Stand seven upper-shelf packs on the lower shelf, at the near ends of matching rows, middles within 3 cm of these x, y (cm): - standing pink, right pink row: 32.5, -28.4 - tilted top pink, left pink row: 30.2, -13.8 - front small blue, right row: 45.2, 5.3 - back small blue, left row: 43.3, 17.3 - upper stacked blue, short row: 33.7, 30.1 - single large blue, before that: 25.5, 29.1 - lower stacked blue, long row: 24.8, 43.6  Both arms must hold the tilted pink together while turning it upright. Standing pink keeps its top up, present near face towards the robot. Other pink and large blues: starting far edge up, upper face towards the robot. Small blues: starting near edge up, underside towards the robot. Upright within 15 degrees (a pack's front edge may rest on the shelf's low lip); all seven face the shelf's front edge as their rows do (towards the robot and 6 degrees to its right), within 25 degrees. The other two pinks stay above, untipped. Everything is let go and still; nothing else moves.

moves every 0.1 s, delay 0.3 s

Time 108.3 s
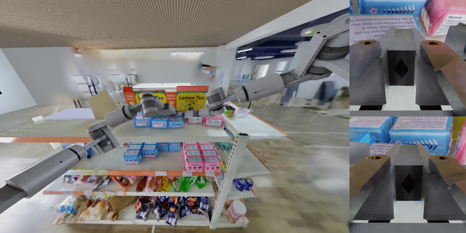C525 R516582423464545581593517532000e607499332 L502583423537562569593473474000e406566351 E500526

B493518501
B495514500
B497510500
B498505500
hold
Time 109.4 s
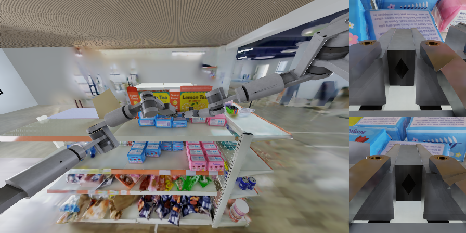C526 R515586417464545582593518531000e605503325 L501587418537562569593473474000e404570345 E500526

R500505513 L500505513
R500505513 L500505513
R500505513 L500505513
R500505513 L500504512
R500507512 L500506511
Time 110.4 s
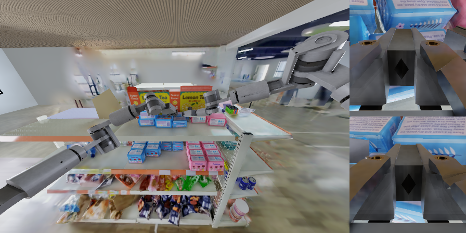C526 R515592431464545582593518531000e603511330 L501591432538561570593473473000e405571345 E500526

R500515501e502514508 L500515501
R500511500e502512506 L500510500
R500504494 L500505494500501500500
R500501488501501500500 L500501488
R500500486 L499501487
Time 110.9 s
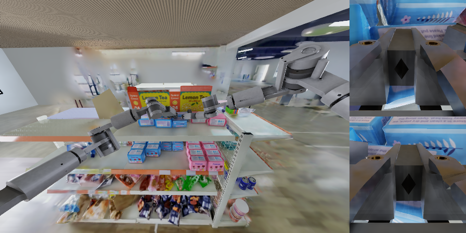C526 R515597432464544582593517531000e603515333 L502597432538561570593474473000e404574344 E500526

R499500485 L499501486
R500500486 L500501486500501500500
R500500486500501500500 L500501486
R500500486 L499501487
R500500487 L499501488499501501500
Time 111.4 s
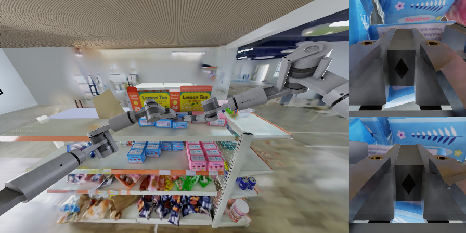C526 R516597426465544583594516530000e603514332 L502597426539560569592474471000e403576344 E500526

R500500486 L500501487
R500500486 L500500486
R500500486 L500500486
R500500486499501500500 L500501486
R500500486 L500501486
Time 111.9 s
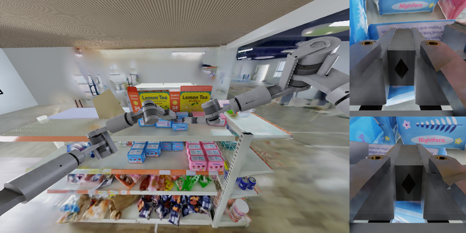C526 R516597419466544583594517530000e603512331 L502597418539561568592474470000e401577344 E500526

R500500486e500501501 L499501486
R499501486e501502501 L499501486
R500501486 L500501487
R500501486 L500501486
R500500486 L500501486
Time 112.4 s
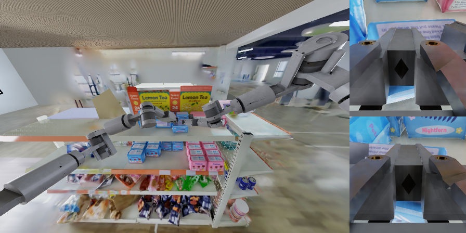C526 R515597410467544583594517529000e603511330 L502597410539561568592474470000e401579344 E500526

R500500486 L499501486
R500501486 L500501486
R500501490 L500501490
R500494496 L500495496
R500488499 L500490499500500499500
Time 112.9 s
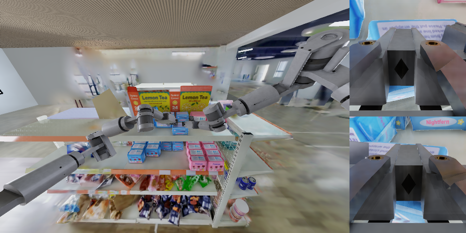C526 R515597404467544583594517529000e602509329 L501597404539561569592474470000e401579344 E500526

R500487499 L500487500
R500486500 L499486500
R502490500504499501500 L498489499505501500500
R504494499507498501500e506506505 L496493498508501500500
R507498497511496501500 L492499498513501499500
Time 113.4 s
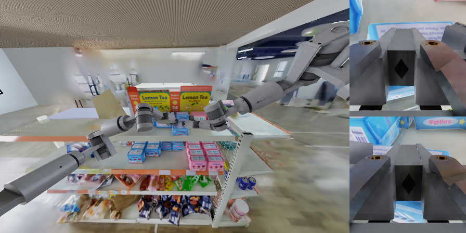C526 R514593401466545583594517529000e603508328 L501593402540562568592474470000e400579344 E500526

R509499497513495502500 L491501497517502499500
R509501497514494501500 L489503496519502499500
R509501497515494502500 L489502496519502499500
R505501498509496501500 L493502499510501500500
R504500498508496500500 L494502498509501500500
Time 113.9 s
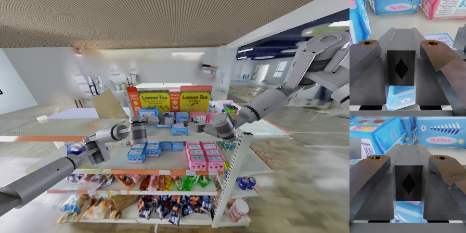C526 R517590400459526587591513539000e605513332 L498590401543540581590481462000e393586342 E500526

R507499498510495501500 L493500497514502499500
R506501498508496501500 L493502498511501499500
R505501498508497500500 L493501498510501500500
R506500498509497500500 L494500498511502500500
R506501498509496500500 L494501498511502500500e484520487
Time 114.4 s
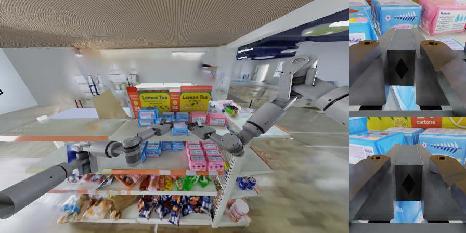C526 R521591399451510587587506548000e607522336 L494592400545521587589489456000e384596338 E500526

R504501498506497500500e495507503 L495502498508501500500e490517489
R504501498505498500500e494505502 L496503498507501500500
R502500498506497500500 L495500499508501500500
R502499498506497500500 L496499498508501500500
R504500499506498500500 L496502498506500500500
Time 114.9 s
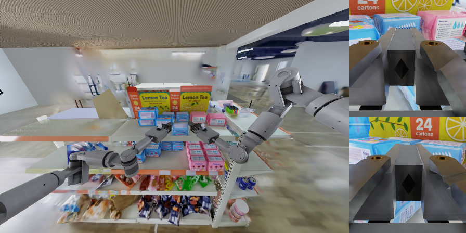C526 R524591398447498585585499553000e608529339 L492590398549505587587497451000e377604333 E500526

R504501499505498500500 L496501499506500500500
R502501499503499500500 L498500499504501500500
R502500499503499500500 L498501499504501500500
R502500499504498500500e495502501 L497500499505501500500e494509492
R502500499504498499500e494502501 L497501499505501501500e494509492
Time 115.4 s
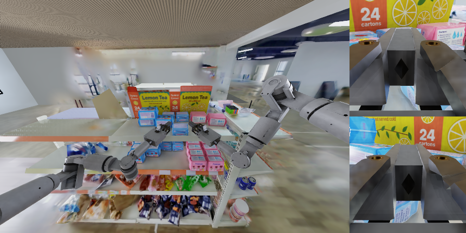C526 R526591398444490582583494556000e607533340 L490590398550495587587503450000e372607330 E500526

R502500499504498499500 L496502499505500500500
R503500499504498500500 L496500499506500500500
R503500499505498500500 L497500499506501500500
R502500499504498500500 L497501499505501500500
R502500499503498499500 L497501499505500501500
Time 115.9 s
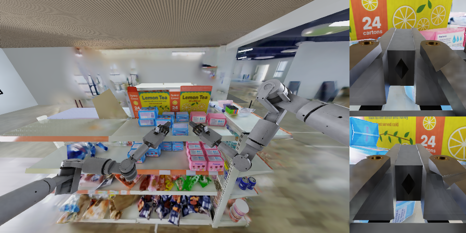C526 R527591397441485579581488558000e607535341 L489590397551486585586508450000e369610328 E500526

R503500499504498499500 L497500499505500500500
R503500499504499500500 L498500499504501500500
Re495503501
Re495499500
hold
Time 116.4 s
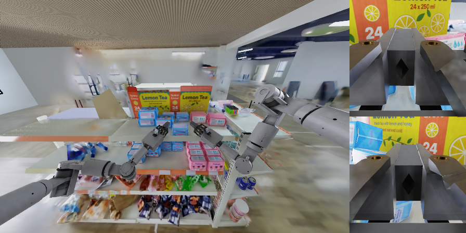C526 R528591396438480576579484560000e607538342 L487590397552478583585513450000e366611326 E500526

hold
hold
R500506500 L500506500
R499512500499501500500 L500512500500502500500
R499515499498502500500 L501514500
R500515499499502500500 L500514501499502501500
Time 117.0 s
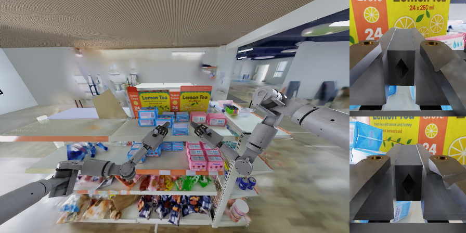C526 R529591397438479576579483559000e606540342 L487591397552478582585513450000e365611326 E500526

R500514499499502501500 L501514500
R500514499 L500514500499502501500
R500514500499502500500 L501514500
R499514500 L500513501499501501500
R493508499 L506508500
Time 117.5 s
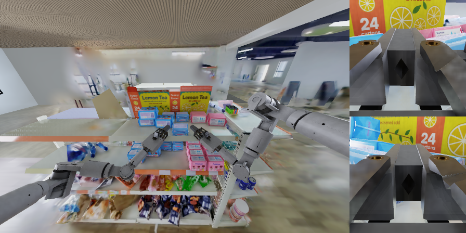C526 R529599396441480578581486557000e603547343 L488598396556479580583512446000e364611325 E500526

R488503499500501500500 L512503500
R488501500 L513501500
R489502500 L511501500
R492501500 L508500500
R495501500 L505500499
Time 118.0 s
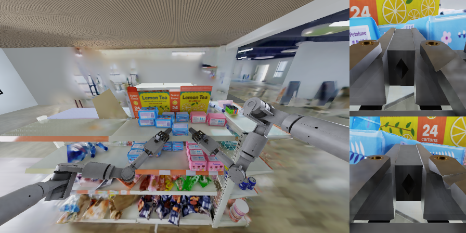C526 R525603396443481580582486556000e600551343 L491603396557481580582512444000e365612324 E500526

R496500500 L503500499
R497494498 L502494499
R498489496 L502489497
R498486496 L501487496
R498485496 L501487496
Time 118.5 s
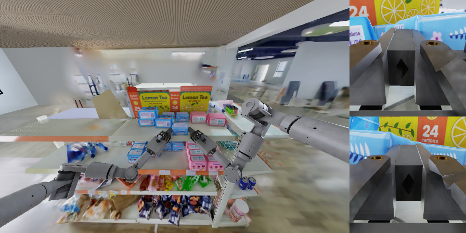C526 R524603397444481581583486554000e599551343 L493603397556481581583512446000e368613325 E500526

R498485496 L501486497
R499486496 L501486497
R498489497 L501490497
R498495498e495494498 L501497498
R498499499e495497499
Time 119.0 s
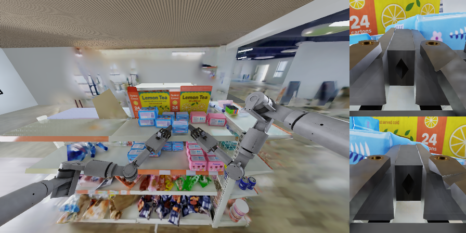C526 R524595396444481581583486554000e599545342 L493595396556481581583512446000e368611326 E500526

R498500499
R498499499
R498499499
hold
R498500499
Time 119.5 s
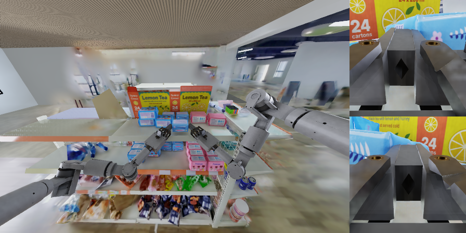C526 R524594396444481581583485554000e599543342 L493594396555481581583512446000e368611326 E500526

R498500499
R498500499
R498500498
R498500498
R499499499
R498499499
R497499493500497500500 L501500493501501500500
R497500488501494499500 L500500487
R497500486502493498500 L499501485502501500500
R497500485502493498500 L499501485
R497500485501494499500 L499501486
R497500486501494499500 L500501486502501501500
R497500486502493498500 L500501486
R497500486502493498500 L499501485
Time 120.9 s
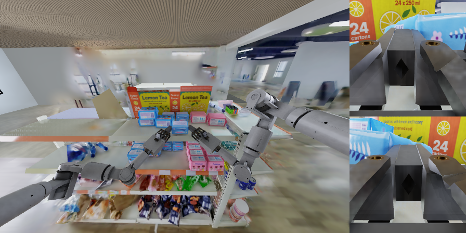C526 R523594389436480574576482562000e600541342 L492595389556479580583513445000e367613324 E500526

R497500486501494498500 L499501485502500500500
R497500485501494498500 L499501485
R497500485502493499500e495496499 L499501485502501501500
R497500486502493499500e494496499 L499501485
R497501486501494498500 L499502486
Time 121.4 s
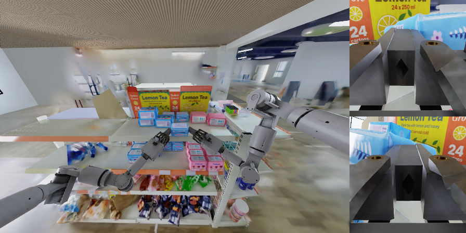C526 R522594382427481566568478570000e600540342 L491595381557477579582515445000e366616322 E500526

R497502486501494498500 L499503486501500500500
R497502486501494498500 L499503486e498510490
R497502485501494498500 L499503486501501500500e497510489
R497503485501494498500 L499504486502501500500
R497503486501494498500 L499504486
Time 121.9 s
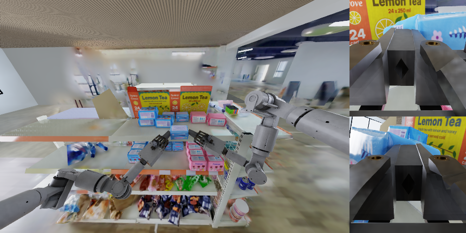C526 R521595375420482557559474576000e599538342 L490596374557476578582517445000e365618319 E500526

R497507489500496499500 L499508489
R496510492 L499511492499499500500
R496512493499498500500 L499513493498499500500
R497513493498498500500 L499513493498499500500
R497513493 L499513493
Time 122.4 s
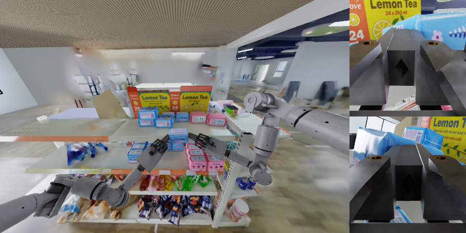C526 R519599369415484550553473581000e599540342 L489599367557475578582517446000e365623314 E500526

R497512493498498499500 L499512493498499500500
R497512492498498499500 L499512493e500511487
R496512493499499500500 L499513493499499500500e500511486
R497513496498500500500 L499514496498499500500
R497514498497501500500 L499514499497499500500
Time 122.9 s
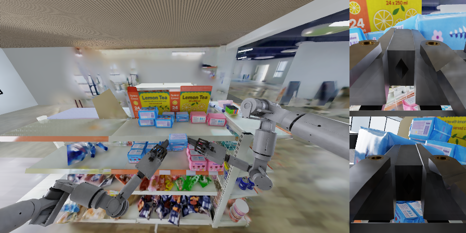C526 R518604366414486549551475583000e598545343 L488605365555477580583515447000e366626311 E500526

R497514499497502501500 L499513500497499500500
R497514499497502501500 L500514499497499500500
R498514499 L500514499497499500500
R498514499498501500500 L500514500498499500500
R497514499497502500500 L500514500498499500500
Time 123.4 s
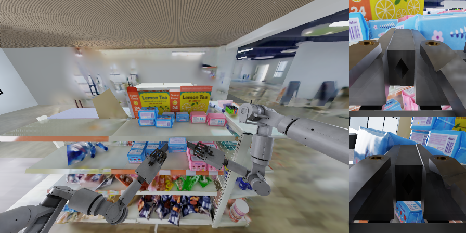C526 R517612365415488552553480582000e597552343 L487613364553481583585512448000e366630306 E500526

R498513499497502501500 L499513499497499500500
R498514499496503501500 L499514500497499500500
R498514500496504501500e492512498 L500514501496499500500
R497514501496504501500e491512498 L500513501496499500500
R497514500495503500500 L500514501496499500500
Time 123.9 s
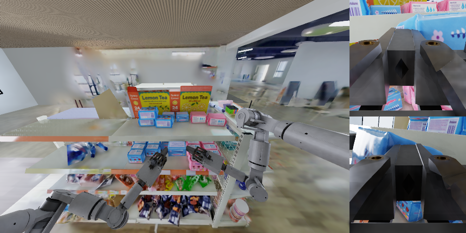C526 R517620365418490556557485581000e595559343 L486620364551485585586509450000e367632304 E500526

R498514500495504500500 L500514501496499500500
R498514500496504501500 L500514500496499500500
R498514501495505501500 L501514501495499500500
R498514501494506500500 L501513502494499500500
R497513501494506500500 L500513503494500500500
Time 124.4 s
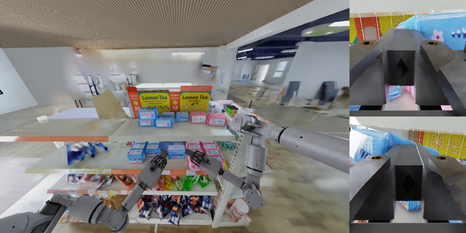C526 R516628366422494563563492577000e593565342 L485628365549491587587505452000e368634302 E500526

R497513502495506501500 L500513502494500500500
R498513502494507501500 L501513503494499500500
R498514502493508500500 L501514503493499500500
R498513502493508500500 L501514503493500501500
R497513502493508499500 L501513503493500501500
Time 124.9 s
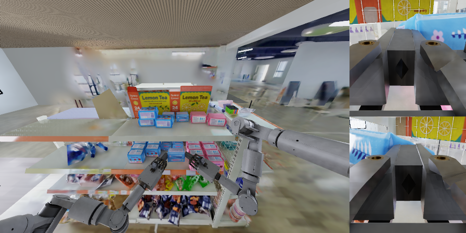C526 R516636368433501574574501567000e591571341 L485636367547503588589498454000e369635300 E500526

R497513502492508499500 L501513504493500500500
R498513502492508500500 L501513504493500500500
R497513502493508499500 L501513503493500500500
R497513503493508498500e489501497 L501513503493499500500e503503496
R497513502493507499500 L501512503493499500500e503503497
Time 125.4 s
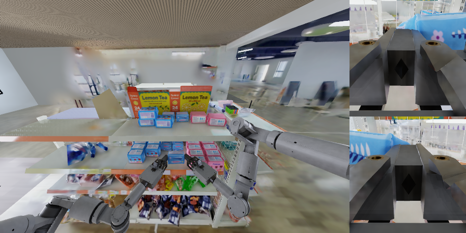C526 R516642370444512582583508555000e588574340 L484642369546514588589493455000e370635300 E500526

R497512502493507499500 L502513503492500500500
R497513502492507498500 L502513503492500500500
R497512502493506498500 L501512503493500500500
R497512502493506498500 L501513503493500500500
R497513502492506498500 L502513503493500500500
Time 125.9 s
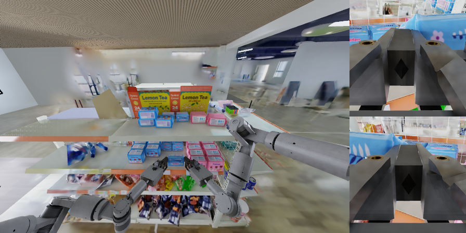C526 R516650371458526587591512540000e585576339 L484650372544527586590487458000e371635300 E500526

R497512502493506499500 L502512503493500501500
R498512502493505498500 L502512503493500501500
R497513502493505498500 L502513502493500500500
R497512503493505498500 L501513502493500500500e502501500
R497512502493505498500 L501513503493500500500
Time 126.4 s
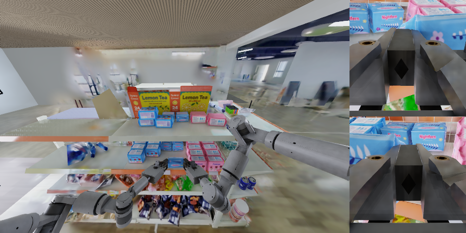C526 R516657373470539587595513528000e583576338 L484657373542538582591483461000e372635302 E500526

R498512502493505498500 L502513502493500500500
R497513502492504498500 L502513502493500500500
R497513503493504497500 L502513503493500500500
R498512503493505497500 L502513503493500500500
R497512502492504498500 L502512503493500501500
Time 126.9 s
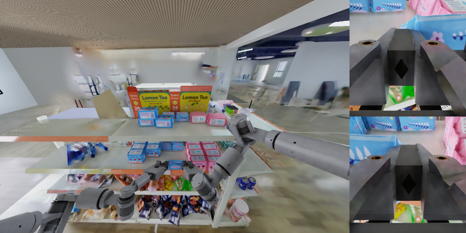C526 R515664375480552583598511517000e582576338 L484665375541549577591478465000e373634304 E500526

R497512503492504498500e502503500 L501512503492500501500
R498512504492504497500e501504500 L501512503492500500500
R497512503492504498500 L502512503492500500500
R498511506491503498500 L502511506491500500500
R498510508489503498500 L502510508489500500500
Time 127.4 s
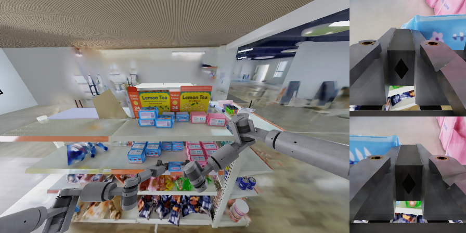C526 R515671376490565576600506507000e582575338 L484672377540560569592474470000e375631308 E500526

R498509509489503498500 L502508509489500500500
R498506510489502499500 L502505510489500500500
R498503512488501500500 L502503512488500501500
R498502513488501501500 L502502512488500501500
R498502513492501501500 L502501512493500500500
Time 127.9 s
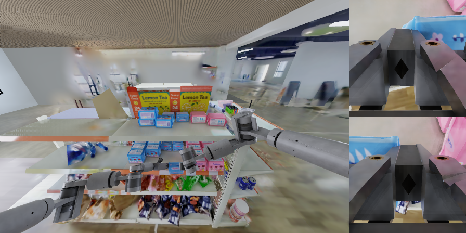C526 R515677380497579562600503502000e584574339 L484678381539573556592469477000e377626315 E500526

R498501513496501501500 L502500512497500499500
R498501511 L502500512498501499500
R498501510498501501500 L502500510498501500500
R498501509 L502500509
R498501508499500500500 L502500508499500500500
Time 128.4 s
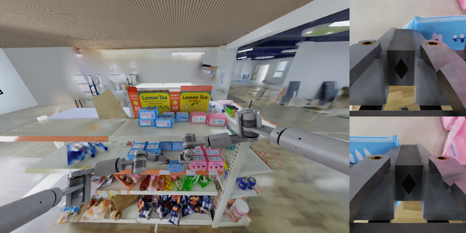C526 R515678387497586551600503500000e587573340 L484679388538580546593467481000e380620322 E500526

R498501507498500500500 L502500507
R498500506 L502500506499501500500
R498501505 L502500505
R498501505 L502500505499500499500
R498500505499500501500 L501500505
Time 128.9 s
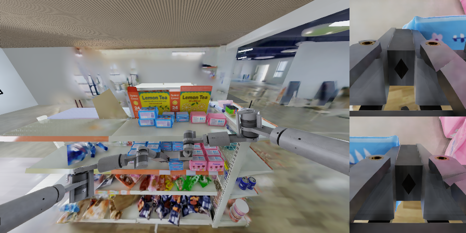C526 R516678392498587548600503500000e587573339 L484680392537582544593467482000e382617325 E500526

R497500504 L501499504499501500500
R498500503499500500500 L502499504
R498500503 L502499504
R498500503 L502500503
R498500502 L502500502499500500500
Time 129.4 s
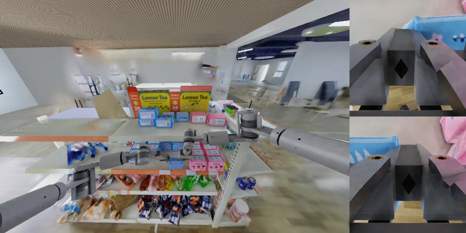C526 R516679395498588548600503500000e587574339 L484680395537582543593467482000e383616326 E500526

R498500502 L501500502
R497500502 L501499502
R497500502 L502499502
R498500502 L502500503
R498500502 L502500503
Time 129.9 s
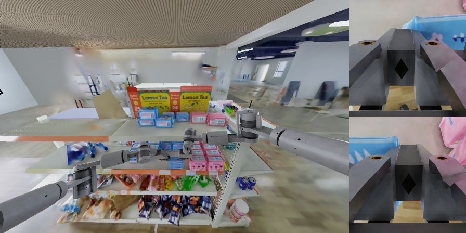C526 R516679396498588547600503500000e586574339 L484681396537583542593467483000e384615327 E500526

R498500502 L501499503
R498500503 L501499503
R497500503 L502500503
R498500501 L502499502
hold
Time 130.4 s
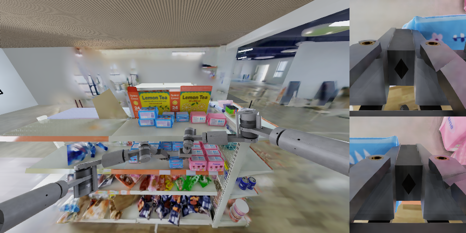C526 R516679398498588547600503500000e586574339 L484681398537583542593467483000e384615327 E500526

R497500499
R497500499
R498500500
hold
R498499499
R498499499
R498500499
R498500499
R498499499
R498500499
R498500500
R498499500
R498500499
R498500499
R498505501 L501506501
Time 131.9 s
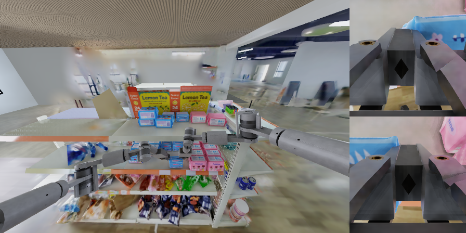C526 R516679398498588547600503500000e585575339 L484681398537583542593467483000e385615327 E500526

R498511503 L501511503
R497513503 L502512503
R498513503 L502512503
R498511501 L502510501
R498509499 L501508500
R504504499 L496504500
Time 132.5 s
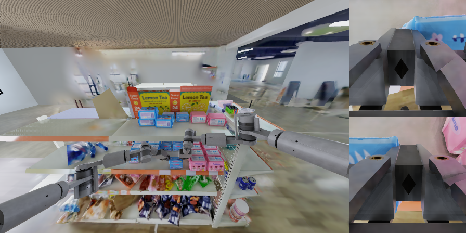C526 R516685400498588547600503500000e585577338 L484686400537583542593467483000e385616326 E500526

R510501499 L491501499
R513501500 L488500499
R508502494502499501500 L492502495503500500500
R504504489504499502500 L496504490506500501500
R503505488505499502500 L498505486506500502500
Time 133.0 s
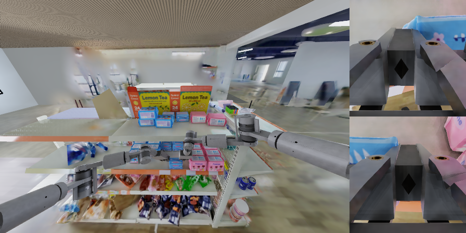C526 R516686398495588547600505501000e587579338 L483687400538582542592466482000e383617325 E500526

R502505487505498501500 L497504487506499502500
R503504488505498501500 L497504488506499501500
R501505488506499501500 L499505487507500501500
R500505488506498501500 L500506487507499502500
R500505487506498501500 L500506486507499502500
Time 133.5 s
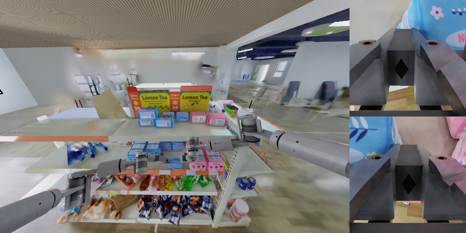C526 R517688392491583554600509503000e591580339 L481688394537577551593470479000e380623319 E500526

R500505487506499501500 L500505487507500501500
R500505487506498501500 L500505487506499501500
R495506491507499500500 L504506491507500500500
R491507496508501499500 L509507494508501500500
R488507496509501499500 L511508494508501500500
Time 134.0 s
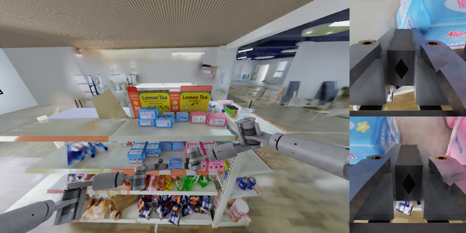C526 R518690387489576564599510506000e590584337 L481691387534571562594475477000e379630310 E500526

R489507495509501498500 L511507495508501499500
R488507496508501498500 L511507496507501499500
R487507499507501498500 L511506499507501500500
R487507500507502498500 L512506500506501499500
R493504505504501499500 L509503506503501499500
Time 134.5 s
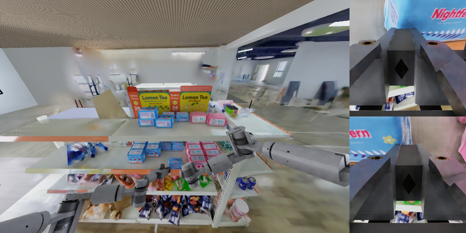C526 R513694385492566575600507505000e581593332 L486694385536561571593477473000e382636303 E500526

R499501509 L506501511
R501500512e506506499 L504501513501500500500
R502501514501501500500e506508498 L505500513
R503501514 L504500513
R502501513 L504500514501501500500
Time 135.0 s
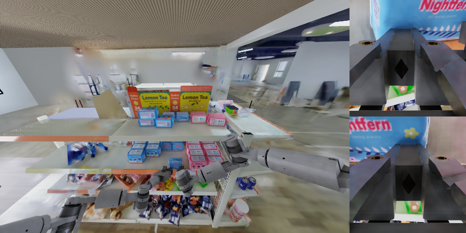C526 R509690391494561579600504504000e575593331 L491692391537557573593478470000e385632306 E500526

R501500513501500500500 L505500514
R501500513 L505500513
R502500512 L504499513
R503500512 L503499514
R503500514e505504500 L503499514
